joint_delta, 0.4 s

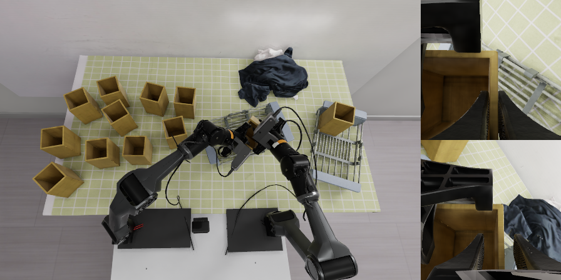R joints 10 60 -48 15 26 -61, 322 -217 247, 79 23 -57, 59 -58 57, 30. L joints -50 115 -109 -24 54 97, 275 -174 199, 11 -63 -76, -59 58 -57, 6. Camera 3 0 982, 35 -5 -94, -4 -100 4

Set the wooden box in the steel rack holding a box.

R510517506502464496499 L500500500500500499494
